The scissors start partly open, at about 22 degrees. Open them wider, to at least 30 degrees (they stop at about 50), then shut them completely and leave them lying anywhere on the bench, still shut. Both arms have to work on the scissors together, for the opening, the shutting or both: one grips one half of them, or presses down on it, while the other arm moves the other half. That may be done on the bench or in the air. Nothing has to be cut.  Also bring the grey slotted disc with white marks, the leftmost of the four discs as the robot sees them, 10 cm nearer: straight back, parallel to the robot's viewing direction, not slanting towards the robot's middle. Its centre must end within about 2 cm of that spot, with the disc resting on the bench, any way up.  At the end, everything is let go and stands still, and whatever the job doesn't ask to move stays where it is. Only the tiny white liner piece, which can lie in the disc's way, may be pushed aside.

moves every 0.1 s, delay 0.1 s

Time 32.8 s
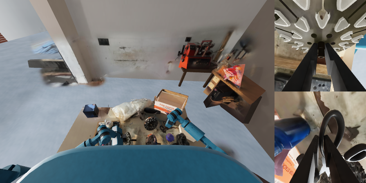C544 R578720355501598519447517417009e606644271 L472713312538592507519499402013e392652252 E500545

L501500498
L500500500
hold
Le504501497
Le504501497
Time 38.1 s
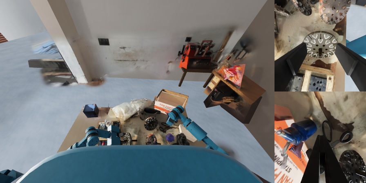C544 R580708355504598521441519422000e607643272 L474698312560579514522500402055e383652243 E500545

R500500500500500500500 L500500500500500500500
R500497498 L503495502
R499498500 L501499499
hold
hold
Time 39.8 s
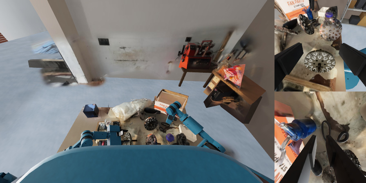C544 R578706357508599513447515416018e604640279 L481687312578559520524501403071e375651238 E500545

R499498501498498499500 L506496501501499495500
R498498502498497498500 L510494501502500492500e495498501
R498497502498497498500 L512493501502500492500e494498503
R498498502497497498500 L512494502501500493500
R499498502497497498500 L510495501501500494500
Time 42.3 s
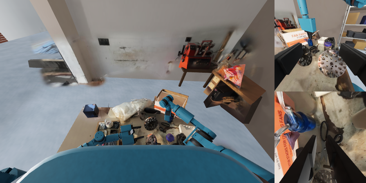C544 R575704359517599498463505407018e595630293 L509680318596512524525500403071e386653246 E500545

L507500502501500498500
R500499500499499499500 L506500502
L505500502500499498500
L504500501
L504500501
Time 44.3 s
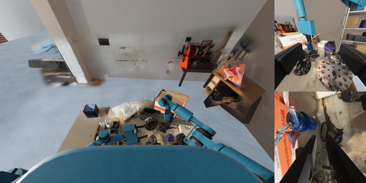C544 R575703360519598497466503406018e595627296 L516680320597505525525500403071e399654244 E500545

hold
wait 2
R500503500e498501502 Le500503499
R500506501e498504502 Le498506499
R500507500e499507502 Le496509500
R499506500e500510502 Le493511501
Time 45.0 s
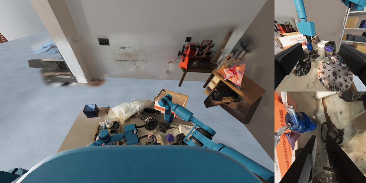C544 R575704360519598496466503406018e595628296 L517680320597505525525500403071e399654244 E500545

R499506500e501513502 Le491514501
R500510500e500512501 L499503499e494513501
R500509500e499508501 Le494509501
R500508499e500509501 L500497500e493510502
R500508500e500509501 L501497499e493510502
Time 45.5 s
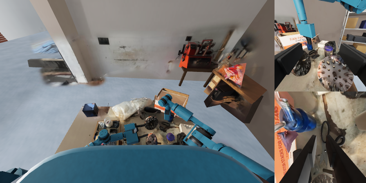C544 R575707365519598497466503406018e595631301 L517680325597504525525499403071e397658249 E500545

R500508500e499507501 L500497499e493508502
R500508500e499509502 L500496500e493509502
R500509500e499509501 Le493509503
R500508499e500509502 L500497500e493510503
R500508500e500509502 Le493510503
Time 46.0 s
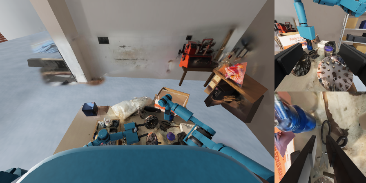C544 R576706362519598497466503406018e596630298 L518675322597505524524499403071e396657248 E500545

R500508500e499507502 L500497500e494508503
R500508500e499509502 L500496500e493509504
R500508500e499509502 Le493509504
R500507500e500509502 L500497500e493509504
R500509501e499509502 Le494509504
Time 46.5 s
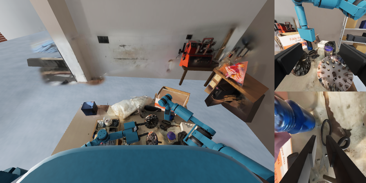C543 R575702366519598496465504406018e594626302 L516667326597505524524499403071e391652255 E500545

R500508500e499509502 L500497500e494509504
R500506500e499507501 Le495507503
R500504499e500505501 L500497500e496505503
R500504500e500504502 L500497500e496505503
R500503500e499503502 L500497501e497504503
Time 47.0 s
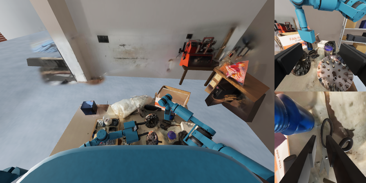C544 R573705365519598497466503406018e593629301 L515668324597505524524499403071e388655253 E500545

R500503500e499504502 L500498500e497505502
R500504500e499504502 Le497504502
R500503500e499503502 Le498504502
R500502500e499504502 Le498505502
R500503500e500505502 Le498506502
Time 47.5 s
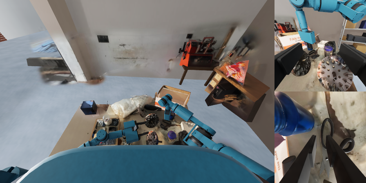C544 R576705365519598497467503406018e597628302 L518666324597505526526499403071e392654251 E500545

R500504500e499504502 Le498505502
R500503500e499503502 Le498504502
R500503500e499503502 Le498505502
R500503500e500504502 Le498506502
R499504500e499504502 Le498505502
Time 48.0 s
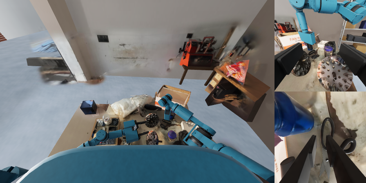C544 R576705365519598497467503406018e597628302 L518664324597505526526499403071e391654252 E500545

R500503500e499503501 Le498504502
R500503500e500504501 Le498505502
R500503500e500505502 Le498506502
R500503500e500504501 Le498505502
Re499502501 Le499503501
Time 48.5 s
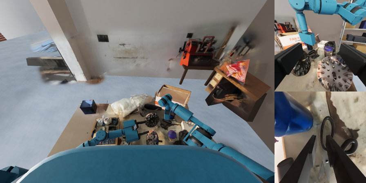C544 R574705365519598497466503406018e594629301 L516663325597504525525499403071e387654254 E500545

Re499502501 Le499503501
Re500501502 Le499503501
Re500501502 Le499503501
Re499502502 Le500503501
hold
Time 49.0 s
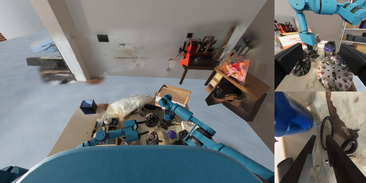C544 R574705365519598497466503406018e594629301 L516663325597505525525499403071e387654254 E500545

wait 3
R500504499499499500500
R501508499
R500508499
R500507499
R500506500
R500506499
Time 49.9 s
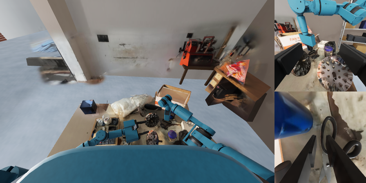C544 R574708365519598496466503406018e593629301 L516663325597505525525499403071e387654254 E500545

R500505499
R500504500
R500504500
R500504500
R500504500
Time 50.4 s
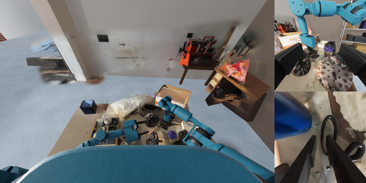C544 R574710365519598496466503406018e592629301 L516663325597505525525499403071e387654254 E500545

R500504499
R500504499
R500503500e502497504
R500503500e502497504
R502503501
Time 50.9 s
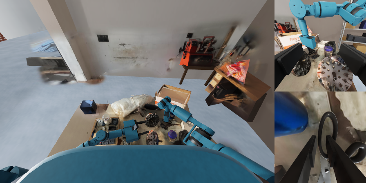C544 R574712364519598496467502406018e592629301 L516663325597505525525499403071e387654254 E500545

R500502500
R500502500
R500503500
R500503500
R500503500
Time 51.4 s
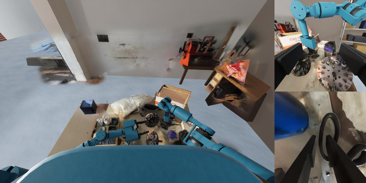C544 R574713364519598496467502406018e593629301 L516663325597505525525499403071e387654254 E500545

R500503500
R500503500
R500502500
hold
hold
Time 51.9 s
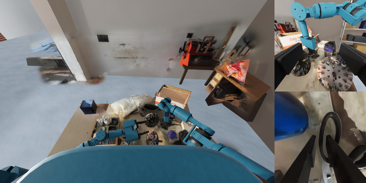C544 R574714364519598496466502406018e592629301 L516663325597505525525499403071e387654254 E500545

hold
hold
R500502499
R500503500
R500503500
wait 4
R500501500500500499481
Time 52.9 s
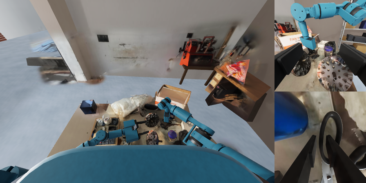C544 R575715364519598496467502406018e592629301 L516663325597505525525499403071e387654254 E500545

R500501500500500499481
R500501500500500500491
R500501500500500500491
R500500500500500500491
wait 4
R500497499500501500491
R500492497500503500491
R501489496500504500491
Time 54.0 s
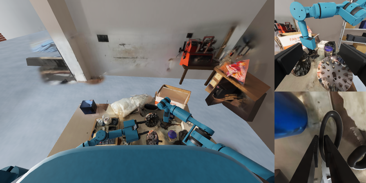C544 R574713364520598496466503406009e592629301 L516663325597505525525499403071e387654254 E500545

R502488496500504500491
R501493498
R503494497500503500491
R506491495500506500491
R505493497500504500491
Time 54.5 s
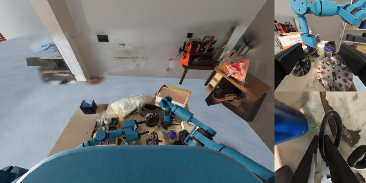C544 R575708362519598494459503409009e595630300 L516663325597505525525499403071e387654254 E500545

R502498499
hold
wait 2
R503496497501505500491
R506492494502510500491
R506494495502508500491
